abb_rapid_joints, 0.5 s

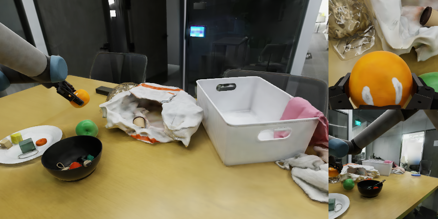R joints -157 -53 88 -143 -124 60, 680 279 129, 45 -42 -79, -68 -73 0, 69. Camera 115 -314 451, 83 33 -46, 36 -93 -3
MoveAbsJ [-157.3,-52.9,88.0,-142.9,-124.0,60.3], vmax, fine, tool0;
g_MoveTo 69.0;

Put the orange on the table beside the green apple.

MoveAbsJ [-155.9,-44.2,87.5,-148.9,-125.0,64.3], vmax, fine, tool0;
g_MoveTo 28.9;
